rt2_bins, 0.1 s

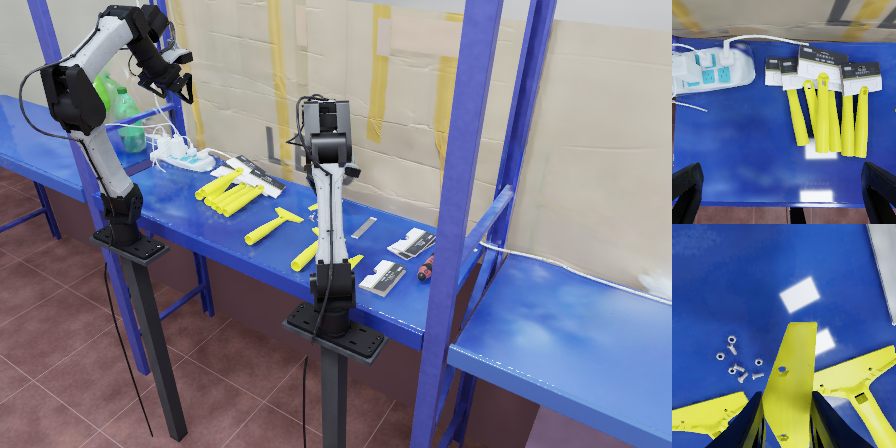R 343 -75 74, 0 -5 -100, -46 -89 4, 29. L 271 349 303, 47 -2 -88, -1 -100 1, 97. Camera -661 -705 749, 73 43 -54, 51 -86 0

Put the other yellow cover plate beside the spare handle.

0 128 128 128 128 128 128 196 128 128 128 128 128 128 0
